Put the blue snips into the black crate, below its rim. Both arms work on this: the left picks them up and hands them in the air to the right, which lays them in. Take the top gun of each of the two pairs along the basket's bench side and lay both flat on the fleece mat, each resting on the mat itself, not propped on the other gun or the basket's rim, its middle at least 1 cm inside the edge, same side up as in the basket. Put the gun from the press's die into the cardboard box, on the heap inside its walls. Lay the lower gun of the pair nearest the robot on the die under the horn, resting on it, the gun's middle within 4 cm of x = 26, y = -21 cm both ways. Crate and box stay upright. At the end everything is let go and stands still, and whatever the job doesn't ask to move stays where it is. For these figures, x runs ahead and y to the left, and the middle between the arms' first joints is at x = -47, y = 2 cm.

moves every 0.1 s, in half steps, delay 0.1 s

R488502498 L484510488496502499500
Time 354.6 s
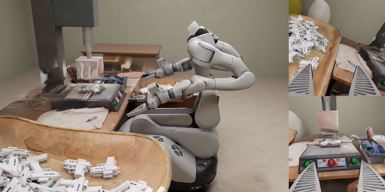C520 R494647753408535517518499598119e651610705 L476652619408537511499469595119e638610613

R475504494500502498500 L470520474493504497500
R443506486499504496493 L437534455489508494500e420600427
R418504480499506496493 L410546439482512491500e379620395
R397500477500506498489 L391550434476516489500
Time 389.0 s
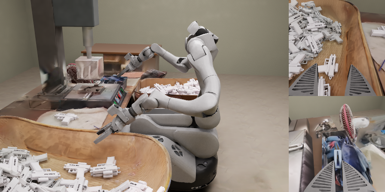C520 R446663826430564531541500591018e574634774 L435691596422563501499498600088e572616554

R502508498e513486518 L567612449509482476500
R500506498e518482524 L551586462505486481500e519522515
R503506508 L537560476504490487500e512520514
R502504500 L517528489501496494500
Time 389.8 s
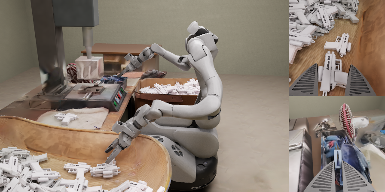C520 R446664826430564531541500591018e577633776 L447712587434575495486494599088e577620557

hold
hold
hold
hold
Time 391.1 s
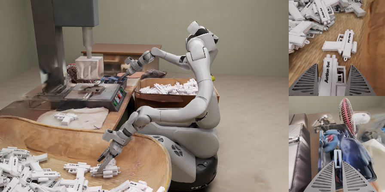C520 R447672826430565531541500591018e581632778 L436725585437577493487498599088e562625561

L492514501
R500500502500500500520 L492504501500500502464
R500500502500500500520 L494500501500500502464
R500500502500500500515 L494498501500500502479
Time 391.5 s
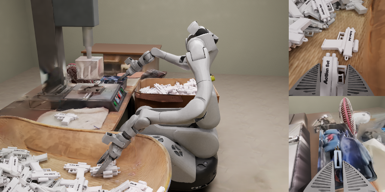C520 R447673826430565531540500591027e581632778 L435728585437577493486498599073e561626562

L496498501500500502479
L496498501502500502480
L496498503
hold
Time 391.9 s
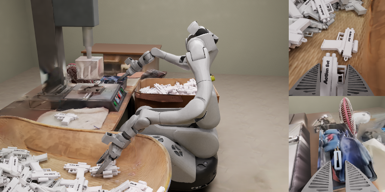C520 R447673826430565531540500591035e581632778 L435728585437577494487497599073e561626562

R502488502 L500494498
R504476501 L500490498
R506452499 L500484498
R505434495 L504482497
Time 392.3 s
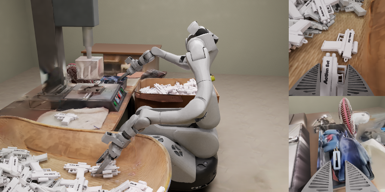C520 R448670827431565531541500591035e581631778 L434727585436577494486497599073e561626562

R503442495e502474526 L504486497
R501458496e510472527 L504490499
R503478506 L504494499
R500490502
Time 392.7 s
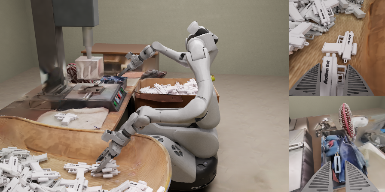C520 R449661826431565530541500591035e581628782 L434724585436576494487497599073e562625561

R500496498
R498494498
R498494498
R498494498
R498494500
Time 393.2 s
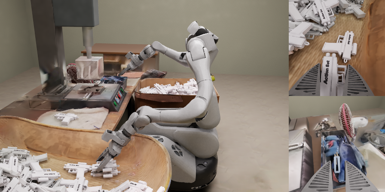C520 R449661826431565531540500591035e581627782 L435724584436577494486497599073e562625561

hold
hold
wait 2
L500488498
L501474496
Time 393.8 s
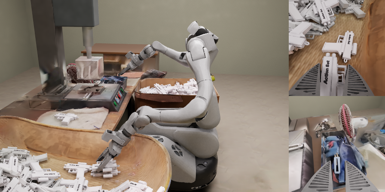C520 R449660826431565531540500591035e581627782 L435724584436577494486497599073e562625561

L496442499498504500490
L492418503498508502490
L474394514497520507490
L463386526497528507490
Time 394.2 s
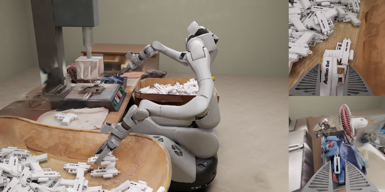C520 R449660826431565531540500591035e581627782 L433710584435576496490497599073e562620557

L454376531497532509490
L448370532498534510490e474446474
L450378542498532510490e467452483
L451388548496530511490
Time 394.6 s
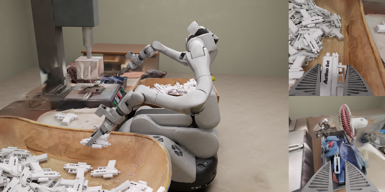C520 R449660826431565531540500591035e581627782 L424685591431572511513498599073e557609552

L455422580497524509490
L464454609499520506490
L468472632501516506490
L464476639501512506490
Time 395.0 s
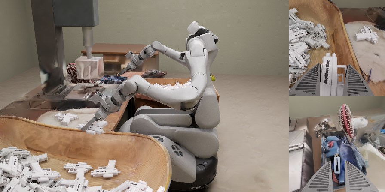C520 R449660826431565531540500591035e581627782 L417674609431569521529500596073e547606553

L468478648503512506490
L464474649503514508490
L466478649503514506490
L465482643503512506490
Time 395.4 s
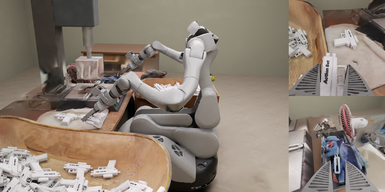C520 R449660826431565531540500591035e581627782 L413674639433568528538500592073e533613563

L470498634500512502490
L476518625497512496490
L481536602495510491490
L484550583494510487490
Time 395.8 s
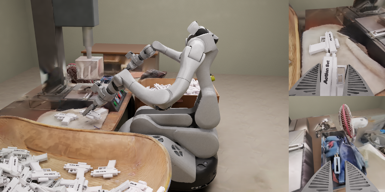C520 R449660826431565531540500591035e581627782 L410678665437570533546500589073e519618577

L488546552495506493490e453482539
L490534530497502496490e474484518
L487518508
L490510503
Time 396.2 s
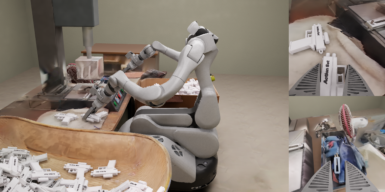C520 R449660826431565531540500591035e581627782 L409688674443575533550500587073e510616585

L495504505502502502518
L496500503500502502518
L496500499500500502515
hold
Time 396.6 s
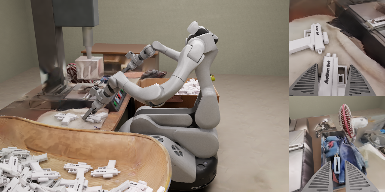C520 R449660826431565531540500591035e581627782 L409689674443575534550499586087e510616585

hold
hold
hold
hold
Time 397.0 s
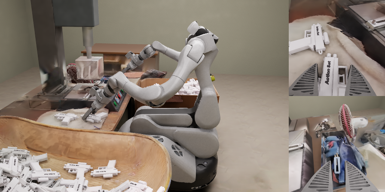C520 R449660826431565531540500591035e581627782 L408689674443575534550500587088e510616585

L502482500
L506466497
L514446470501494504500
L520436442503490508500
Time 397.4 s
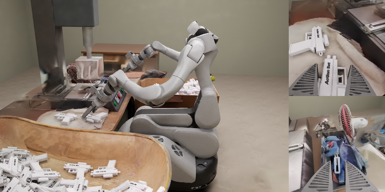C520 R449660826431565531540500591035e581627782 L408683674441574534549500587088e512615583

L530454406504486514500e575502418
L536472377505480517500e604498401
L540482362507478519500
L546490364507478517500
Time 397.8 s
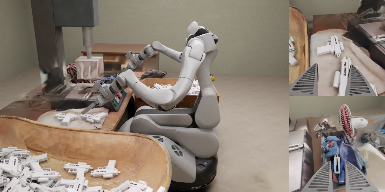C520 R449660826431565531540500591035e581627782 L412670654429564529538501592088e526615568

L548510363503478508500
L548524365502476500500
L551542369500476490500e585494471
L551554369498474484500e570502483
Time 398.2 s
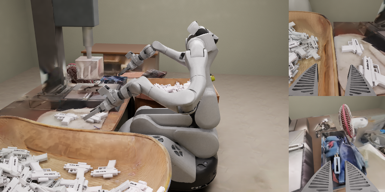C520 R449660826431565531540500591035e581627782 L418668625420557518522500598088e548611555

L551562371497474480500
L547556367499474480500
L552570387499476480500
L559586410499482480500
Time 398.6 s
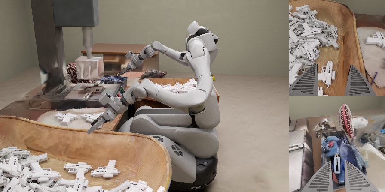C520 R449660826431565531540500591035e581627782 L426677599425566502503500600088e559610552

L569608447503488479500
L572624471503494481500e538528510
L572628483504496483500e535530515
L573626487506496483500
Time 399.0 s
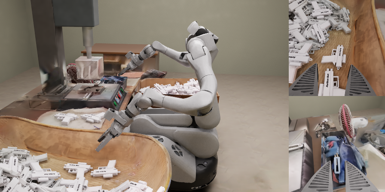C520 R449660826431565531540500591035e581627782 L438698588433575498496499600088e566612552

L553592490504496487500
L535562491503496491500
L515528494
L505510495
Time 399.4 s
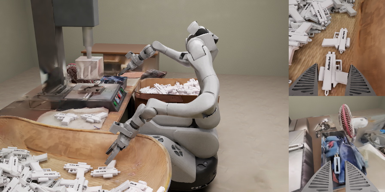C520 R449660826431565531540500591035e581627782 L448714587440580498494497600088e570615554

hold
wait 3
L492506499
L484512498
L464520499498500498500
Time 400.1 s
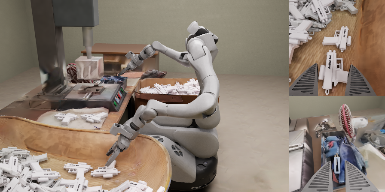C520 R449660826431565531540500591035e581627782 L448717586440580498493497600088e568616554

L449528498
L443528495
L445530496498500502500
L459530498
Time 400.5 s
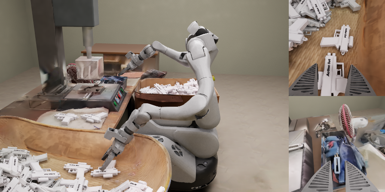C520 R449660826431565531540500591035e581627782 L440724586441581497494499600088e560619557

L473528498
L486530500
L490530502
L492522501
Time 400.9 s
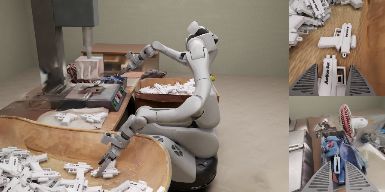C520 R449660826431565531540500591035e581627782 L436731586441580497494499600088e556622560

L494512499
L496504501500498500463
L498502500500498500463
L500500500500500500482
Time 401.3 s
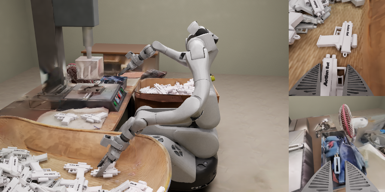C520 R449660826431565530540500591035e581627782 L435733586440580497493499600070e555623561

L500500500500500500483
L500500500500500500483
L500500500500500500483
L500496498
L500492498
L502486498
L504482497
L504486497
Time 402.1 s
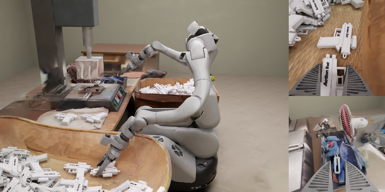C520 R449660826431565530540500591035e581627782 L435731586440580497493499600070e555623561

L504490497
L504494497
L504498499
hold
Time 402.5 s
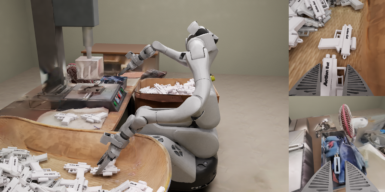C520 R449660826431565530540500591035e581627782 L435730586440580497493499600070e556622560

hold
hold
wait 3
R504498485502496502500 L500488498
R507496469503494504500 L500476498
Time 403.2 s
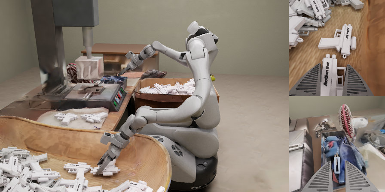C520 R449660826430565530540500592035e582627782 L435729586440580497493499600070e556622559

R517494437503488506512 L496446499498502502490
R523490412501484508512e565508488 L492422503499504504490
R528492391501480508515e575508485 L478400513500510510490
R530494380502478510510 L469390523498514514490
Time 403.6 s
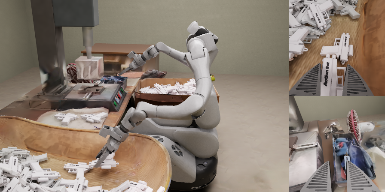C520 R451656812424560525531500595047e591629780 L433716586438578498495499600070e557618557

R530494378503478510514 L462382530498516516490
R533494382503480510511 L461380534501516518490e506480487
R529492382504480512512 L458378533501516518490e505484491
R526494381506478511508 L459382535499516518490
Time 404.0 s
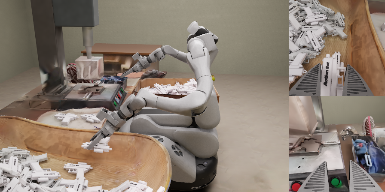C520 R456652787416552514516500599063e605630775 L424690591429570504505499600070e559612553

R522504377508478511505 L467392550499520518490
R517512374510478511500 L476404566499524518490
R515512372512478512500 L494432594496528517490
R513512373514476514500 L508450616496532517490
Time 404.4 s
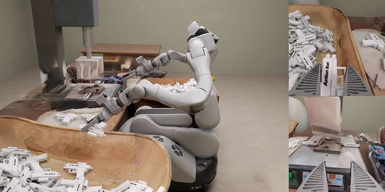C520 R460651763410544504501493600068e617629770 L419670602422561515520501598070e558608551

R513510373514476514500 L518464633496536517490
R511510375514478514500e521490495 L520466634496536517490e488502504
R510508377514478514500e508496499 L521464636496536517490e481504505
R508504377514478514500 L517458637499536518490
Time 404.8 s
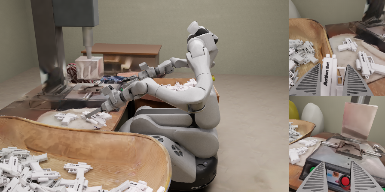C520 R462654736406534493486482597069e623627769 L423663629422553533543507590070e556606551

R506500380515478516500 L516454635499536518490
R504498382515476516500 L516454633497536519490
R503500384517478516500 L512450634497536519490
R500498383517478518500e468528489 L512448634497536519490
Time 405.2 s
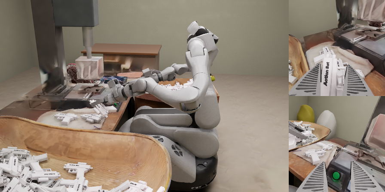C520 R465655710406526480472470591069e620628770 L428658657428546552564514576070e548606553

R498496391515480518500e469532480 L509444628497534521490e444522529
R499496397513482516500 L509444626499534520490e445528535
R497494428510486511500 L507458596500524514490
R493494456505492507500 L497466561502514510490
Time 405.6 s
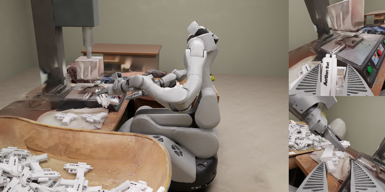C520 R466656688407519469464458583069e615633767 L432651682438540567578524558070e538610558

R497500478503496504500 L496482529501508506490
R499502492 L498490510
L498496502
hold
